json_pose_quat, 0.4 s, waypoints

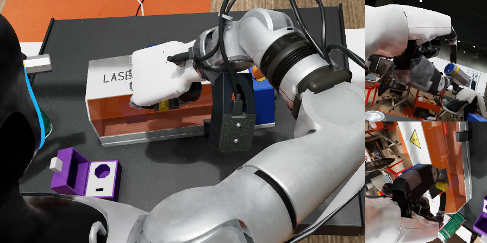R 320 -23 144, 31 14 -94, -18 98 8, 32, tips 11 81 183, 0 128 183, -11 83 117, -28 85 117, -46 87 119. L 300 152 264, 56 -77 -32, -36 12 -92, 23, tips 6 -83 183, -4 -124 180, -16 -83 118, -33 -83 117, -51 -87 118. Camera -117 -199 740, 55 19 -81, 11 -98 -16
{"right": {"position": [0.320, -0.023, 0.144], "rotation": [0.165, -0.080, 0.981, 0.055], "gripper": 0.032, "thumb": [0.011, 0.081, 0.183], "index": [0.000, 0.128, 0.183], "middle": [-0.011, 0.083, 0.117], "ring": [-0.028, 0.085, 0.117], "little": [-0.046, 0.087, 0.119]}, "left": {"position": [0.300, 0.152, 0.264], "rotation": [0.116, -0.335, 0.739, -0.573], "gripper": 0.023, "thumb": [0.006, -0.083, 0.183], "index": [-0.004, -0.124, 0.180], "middle": [-0.016, -0.083, 0.118], "ring": [-0.033, -0.083, 0.117], "little": [-0.051, -0.087, 0.118]}}

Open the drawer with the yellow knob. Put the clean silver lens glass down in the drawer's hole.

{"right": {"position": [0.311, -0.022, 0.174], "rotation": [0.138, -0.057, 0.985, 0.081], "gripper": 0.038}, "left": {"rotation": [0.116, -0.336, 0.739, -0.572], "gripper": 0.000, "index": [-0.004, -0.123, 0.179]}}
